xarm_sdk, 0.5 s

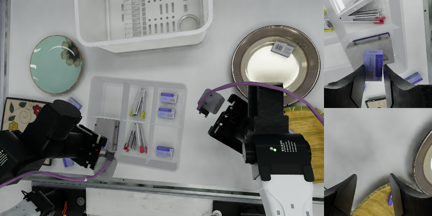R 263 -266 91, 16 33 -93, 86 -51 -4, 54. L 215 104 124, -15 -34 -93, -94 33 3, 28. Camera 298 -197 707, 2 20 -98, 1 -98 -20
right.set_servo_cartesian([263.4, -266.0, 91.2, -177.6, -21.5, 58.2])
right.set_gripper_position(482)
left.set_servo_cartesian([215.3, 103.8, 123.5, 178.2, -21.6, -108.8])
left.set_gripper_position(250)

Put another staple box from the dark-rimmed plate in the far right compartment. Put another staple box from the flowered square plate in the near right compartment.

right.set_servo_cartesian([245.4, -377.4, 85.1, -179.3, -21.7, 50.3])
right.set_gripper_position(534)
left.set_servo_cartesian([231.1, -40.7, 109.2, 179.9, -21.5, -96.4])
left.set_gripper_position(147)
